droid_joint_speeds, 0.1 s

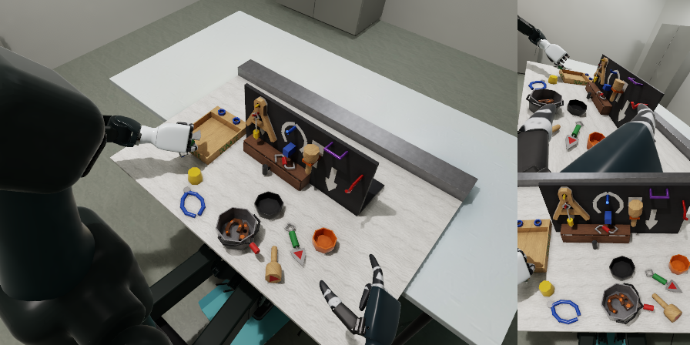R joints 1 -52 -23 -13 23 -3 27, 382 -349 257, 48 88 -6, 83 -43 36, 95, tips -2 28 199, 4 137 199, -12 80 139, -35 88 135, -57 99 133. L joints -40 67 -53 -7 95 -15 11, 483 295 88, 64 21 -74, 40 -91 9, 17, tips -15 88 186, -7 159 172, 5 111 123, 28 117 119, 51 127 115. Camera 28 -422 942, 47 43 -77, 67 -74 0

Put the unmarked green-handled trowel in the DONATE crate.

[0.00, 0.00, 0.00, 0.00, 0.00, 0.00, 0.00, 0.00, 0.000, 0.000, 0.000, 0.000, 0.000, 0.000, 0.000, 0.000, 0.000, 0.000, 0.000, 0.000, 0.000, 0.000, 0.000, -0.53, -0.16, -0.47, 0.34, -0.48, 0.15, -0.44, 1.00, 0.000, 0.000, 0.000, 0.000, 0.000, 0.000, 0.000, 0.000, 0.000, 0.000, 0.000, 0.000, 0.000, 0.000, 0.000]
